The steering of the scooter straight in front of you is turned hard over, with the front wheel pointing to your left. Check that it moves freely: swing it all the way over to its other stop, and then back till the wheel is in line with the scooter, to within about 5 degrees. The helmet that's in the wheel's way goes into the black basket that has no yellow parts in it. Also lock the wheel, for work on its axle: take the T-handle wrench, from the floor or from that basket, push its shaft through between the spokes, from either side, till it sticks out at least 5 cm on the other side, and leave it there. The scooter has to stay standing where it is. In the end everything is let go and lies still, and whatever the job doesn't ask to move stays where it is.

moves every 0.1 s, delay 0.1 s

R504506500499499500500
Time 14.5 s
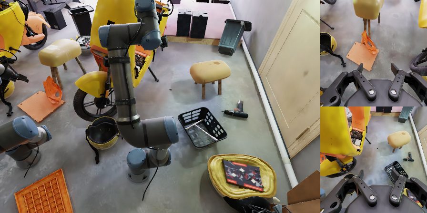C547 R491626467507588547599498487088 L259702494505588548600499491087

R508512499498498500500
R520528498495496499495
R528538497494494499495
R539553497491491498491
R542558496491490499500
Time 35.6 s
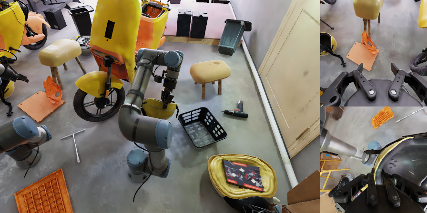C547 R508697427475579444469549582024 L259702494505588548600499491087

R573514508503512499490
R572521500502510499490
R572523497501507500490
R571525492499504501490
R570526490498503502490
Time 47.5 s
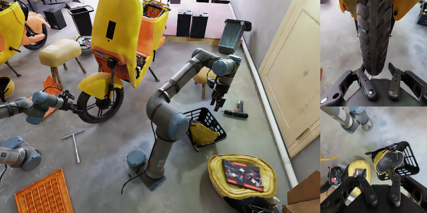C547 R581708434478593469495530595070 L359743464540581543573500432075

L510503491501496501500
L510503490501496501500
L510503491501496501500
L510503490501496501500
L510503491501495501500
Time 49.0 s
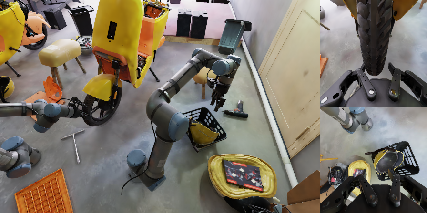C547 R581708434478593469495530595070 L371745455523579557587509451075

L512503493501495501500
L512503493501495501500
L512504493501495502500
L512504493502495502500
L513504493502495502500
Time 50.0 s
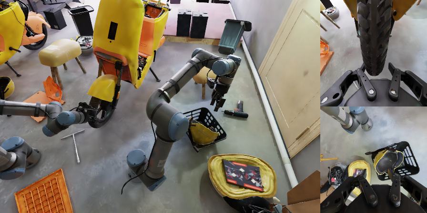C547 R581708434478593469495530595070 L381746450509576565593516468074

L513505495502494502500
L514505495502494502500
L514505495502494502500
L514505495502494502500
L514505496502494502500
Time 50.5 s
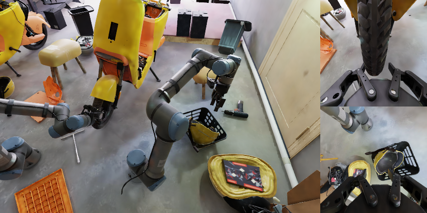C547 R581708434478593469495530595070 L387748448501573568595520478074

L514505496502493502500
L514505496502493502500
L514505497502493502500
L515505497503494502500
L515505497503493502500
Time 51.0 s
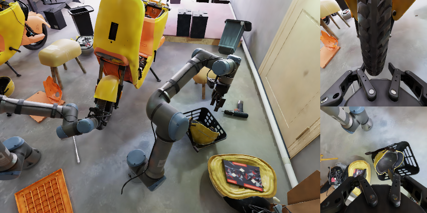C547 R581708434478593469495530595070 L393750446491571570597523489074

L515506497503493503500
L514506498502493502500
L514506498502493502500
L514506499502493502500
L515506499502493503500
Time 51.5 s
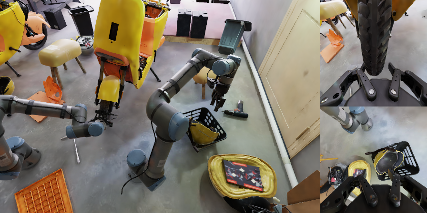C547 R581708434478593469495530595070 L400752446480567572596527502074

L515506499503493503500
L514506499503493502500
L514506500503493502500
L514506500502493502500
L514506500502493503500
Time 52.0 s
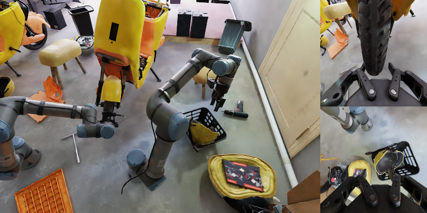C547 R581708434478593469495530595070 L407754446470563571594530513074

L514506500502493503500
L513506501503494503500
L514506501503494502500
L513506502503494502500
L513507502502493502500
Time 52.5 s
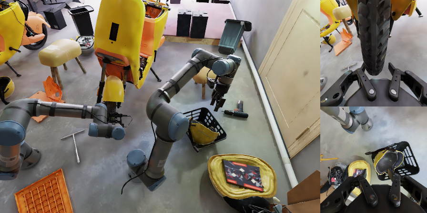C547 R581708434478593469495530595070 L412756446461559571592533523074

L512507502502493503500
L511507503502493502500
L510506503502494502500
L508505502501495502500
L506505502501497502500
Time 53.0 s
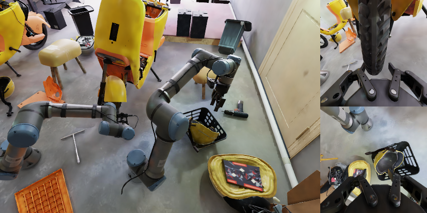C547 R581708434478593469495530595070 L418758447451555568587535534074

L505504502501497501500
L503503502
L503503501
L501502501
L501502501
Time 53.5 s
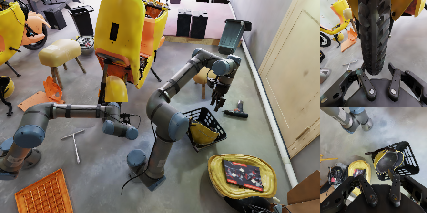C547 R581708434478593469495530595070 L419759448449554567586536536074

L501502500
L501502500
L501502500
L500502501
L500502501
L501502500
L501502500
L501502500
L500502500
L500502500
L501502501
L497501500
L494501500
L492500498
L492498498
L492496497
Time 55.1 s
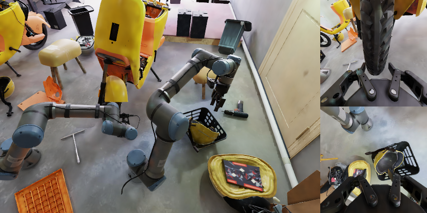C547 R581708434478593469495530595070 L417759447449554567586536537074

L492497496
L494497497
L495498497
L495498498500501500500
L494498498499502500500
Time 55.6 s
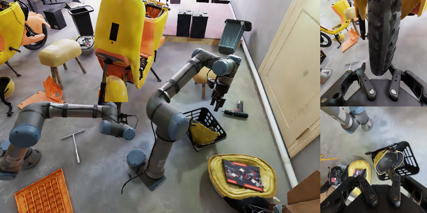C547 R581708434478593469495530595070 L415758447449554567586535537074

L493498498499503500500
L492497497498503500500
L490497497498504499500
L489496497498505499500
L488496497498505498500
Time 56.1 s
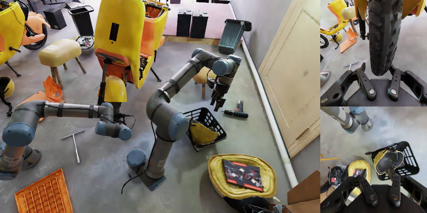C547 R581708434478593469495530595070 L412756446455556569589534531075

L488496497498505499500
L487496497497506499500
L487496498497506499500
L487496498498506498500
L487496498498505498500
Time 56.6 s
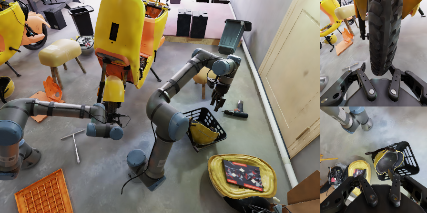C547 R581708434478593469495530595070 L407755445463560571592532522075

L486495498498506499500
L486496499497506499500
L486496499497506499500
L486496500497506499500
L485496500498506499500
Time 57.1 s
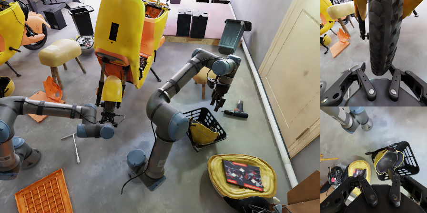C547 R581708434478593469495530595070 L403753445470563572594530513075

L485496500498506499500
L485496500498505498500
L486497501497505499500
L485497501497506499500
L486497502498506499500
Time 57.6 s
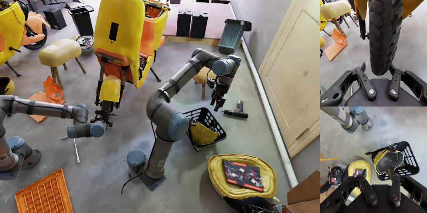C547 R581708434478593469495530595070 L397751445479566572596527503075

L485497502498506499500
L486497502498505499500
L486497502497506499500
L486498502498506499500
L486498503498506499500
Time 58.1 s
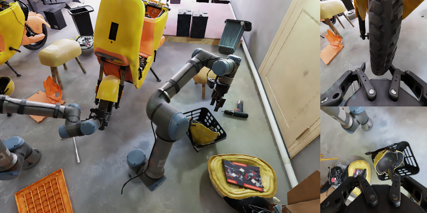C547 R581708434478593469495530595070 L392750446487569571597525494075

L486498503498505499500
L486498503498505499500
L486498503498505499500
L486498503498505499500
L486498504498505499500
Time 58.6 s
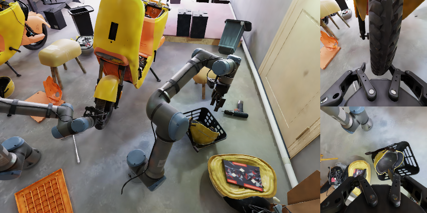C547 R581708434478593469495530595070 L387748447495571570596522485075

L486498504498506499500
L486498504498506500500
L486499504498505500500
L487499504498505499500
L487499505498505499500
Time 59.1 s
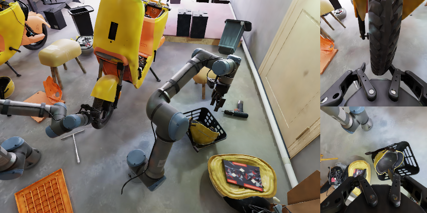C547 R581708434478593469495530595070 L382747449503574568595519476075

L487499505498505499500
L488499504498504500500
L488499504498504500500
L492500503
L495501502
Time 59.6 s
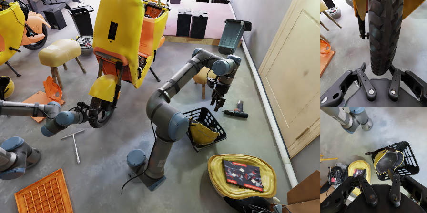C547 R581708434478593469495530595070 L378746451510576564593516467075

L498501501
L498501501
L498501501
L498501501
L498502501
L498501501
L498501501
L498501501
L498502501
L498501501
L498501501
L500498496501499500505
L502494491501499501505
L504486483501499501511
L506480479500499501507
